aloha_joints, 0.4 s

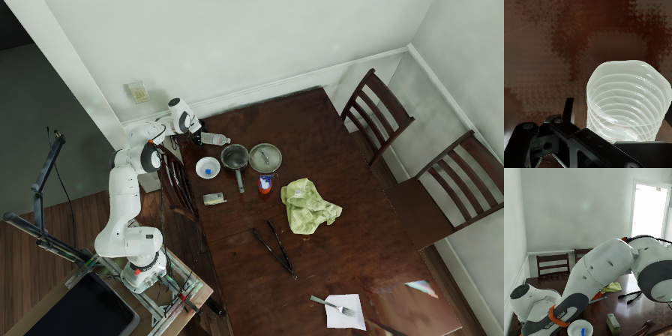R joints 45 59 -21 -77 -2 134 96, 671 299 21, 17 -29 -94, 86 51 -1, 88. Camera 60 -588 1692, 34 29 -89, 64 -76 0
[0.782, 1.027, -0.371, -1.337, -0.037, 2.336, 1.668, 1.00]

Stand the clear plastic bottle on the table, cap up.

[0.494, 0.959, -0.159, -1.292, 0.177, 2.254, 1.329, 1.00]
